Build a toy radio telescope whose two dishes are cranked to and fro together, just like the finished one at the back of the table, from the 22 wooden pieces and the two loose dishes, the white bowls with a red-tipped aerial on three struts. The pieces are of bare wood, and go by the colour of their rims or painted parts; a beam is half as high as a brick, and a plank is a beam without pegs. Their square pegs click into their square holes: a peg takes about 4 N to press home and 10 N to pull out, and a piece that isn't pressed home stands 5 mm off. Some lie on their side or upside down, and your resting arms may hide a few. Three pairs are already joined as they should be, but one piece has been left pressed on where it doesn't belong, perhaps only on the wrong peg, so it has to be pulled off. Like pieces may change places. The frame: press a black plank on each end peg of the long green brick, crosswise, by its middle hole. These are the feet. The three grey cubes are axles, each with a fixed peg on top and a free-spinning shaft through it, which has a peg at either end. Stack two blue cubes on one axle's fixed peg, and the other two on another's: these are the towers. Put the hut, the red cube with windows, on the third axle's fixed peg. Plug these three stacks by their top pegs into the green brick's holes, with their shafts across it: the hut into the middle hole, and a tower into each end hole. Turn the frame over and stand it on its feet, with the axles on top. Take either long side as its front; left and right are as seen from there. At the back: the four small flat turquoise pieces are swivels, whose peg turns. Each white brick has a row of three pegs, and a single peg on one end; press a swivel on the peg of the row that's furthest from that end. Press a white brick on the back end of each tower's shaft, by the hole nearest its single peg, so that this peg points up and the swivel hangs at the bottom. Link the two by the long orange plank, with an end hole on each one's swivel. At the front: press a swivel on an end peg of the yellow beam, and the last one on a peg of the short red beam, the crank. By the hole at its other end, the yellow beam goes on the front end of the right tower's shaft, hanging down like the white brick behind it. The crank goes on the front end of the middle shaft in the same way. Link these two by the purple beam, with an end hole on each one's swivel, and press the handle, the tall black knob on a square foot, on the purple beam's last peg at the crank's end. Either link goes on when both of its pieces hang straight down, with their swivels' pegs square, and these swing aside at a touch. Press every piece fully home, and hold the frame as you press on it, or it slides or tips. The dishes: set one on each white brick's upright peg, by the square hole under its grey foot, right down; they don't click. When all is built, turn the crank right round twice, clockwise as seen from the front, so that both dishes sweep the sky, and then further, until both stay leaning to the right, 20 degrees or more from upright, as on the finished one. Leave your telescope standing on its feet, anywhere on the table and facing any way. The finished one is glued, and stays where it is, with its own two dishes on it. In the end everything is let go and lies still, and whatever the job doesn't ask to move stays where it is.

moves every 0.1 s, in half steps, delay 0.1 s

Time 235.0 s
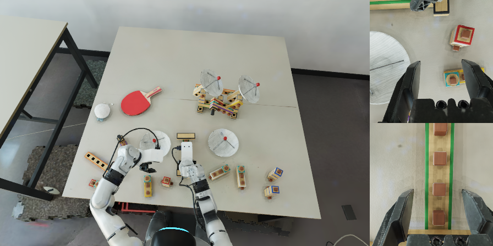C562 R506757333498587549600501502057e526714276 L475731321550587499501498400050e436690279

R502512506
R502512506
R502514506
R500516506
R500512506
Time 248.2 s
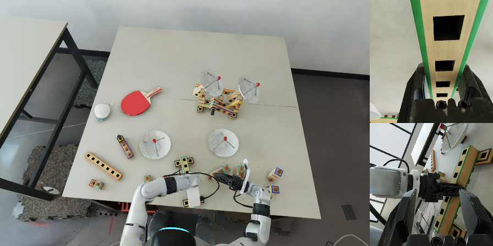C562 R538728310409508540526588540051e570714254 L511757311492597525403498478032e473698287

L498514498
L496508500
L498506500
L498506500
L498506500
L498506500
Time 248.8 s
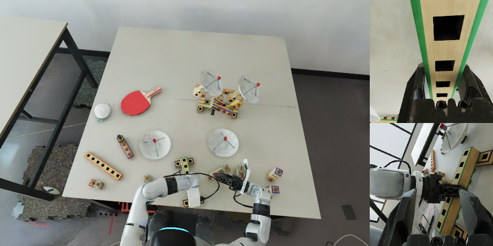C562 R538728310409508540526588540051e570714254 L511759311491596525403497478032e473699286

L500506498
L500504498
L500504498
L498504498
hold
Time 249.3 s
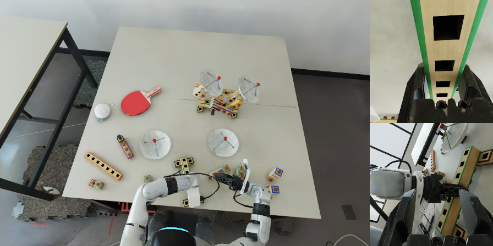C562 R538728310409508540526588540051e570714254 L511759311491596525403497477032e473699286

hold
hold
L498502498500500500520
L498500498500500500520
L500498500500500500517
L502494504
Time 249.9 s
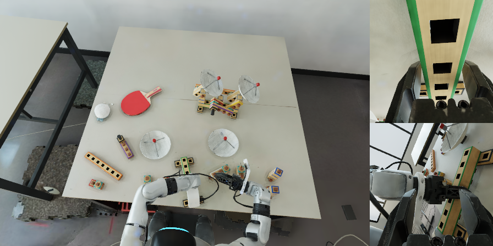C562 R538728310409508540526588540051e570714254 L510760311491597524402497478049e473700286

L502494504
L502494504
L502496502
R528490492501506488507 L504484500
R555480484500514474507 L504474498
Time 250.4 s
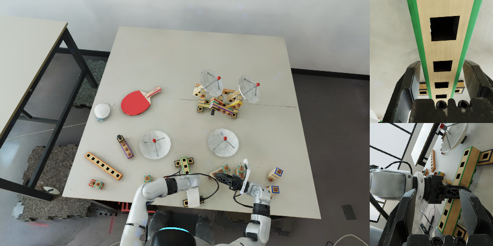C562 R539728310409510540527588540052e570714253 L510759311491596525402497478051e473699286

R545478487501510478500 L504478498
R543476487502512476500 L504478494
R555480486500516470500 L502472494
R573480481502520464500 L503466492
R575478483501520462500 L503466492
